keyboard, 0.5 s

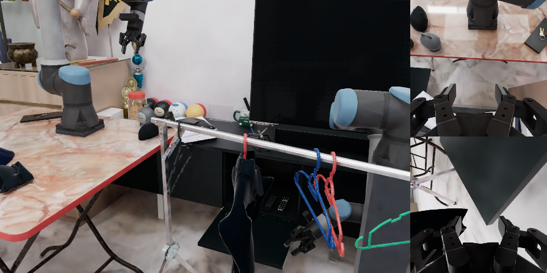R 364 974 1343, -79 58 -19, 55 82 18, 55. L -363 211 1847, -17 88 -45, -94 0 35, 58. Camera 1229, 0 33 94, 100 0 0

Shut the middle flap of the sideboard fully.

R> a7 f45 s3
